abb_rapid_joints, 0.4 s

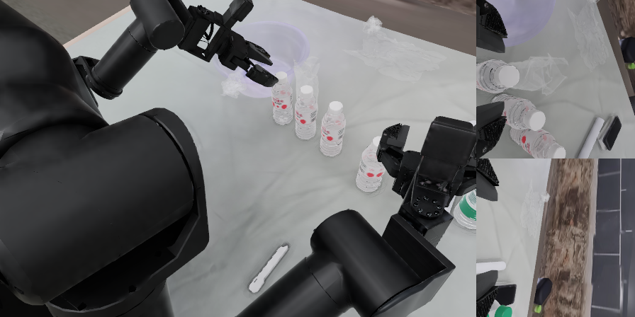R joints 14 -7 -26 -129 -6 36 37, 484 -329 289, 93 27 -25, 28 -96 2, 82. L joints -19 18 -19 -116 5 74 -25, 529 90 192, 58 -44 -69, -60 -80 0, 62. Camera 16 -397 776, 34 50 -80, 69 -71 -15
T_ROB_R: MoveAbsJ [13.7,-7.3,-25.6,-129.2,-6.0,35.6,36.9], vmax, fine, tool0;
T_ROB_R: g_MoveTo 82.4;
T_ROB_L: MoveAbsJ [-18.9,17.7,-19.4,-116.1,4.8,73.7,-25.4], vmax, fine, tool0;
T_ROB_L: g_MoveTo 62.5;

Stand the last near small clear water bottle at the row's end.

T_ROB_L: MoveAbsJ [-18.1,20.6,-15.8,-126.9,6.6,82.3,-27.3], vmax, fine, tool0;
T_ROB_L: g_MoveTo 62.3;
